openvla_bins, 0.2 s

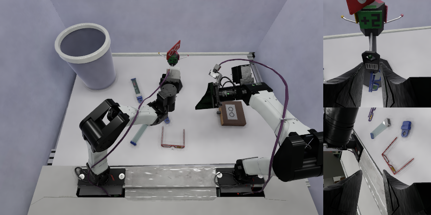R 157 -7 737, -89 9 45, 45 2 89, 35. L 46 -146 831, 11 -87 48, 99 11 -4, 25. Camera 851, 0 -49 -87

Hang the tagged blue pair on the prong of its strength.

128 128 128 128 128 128 107 128 128 129 128 128 128 0
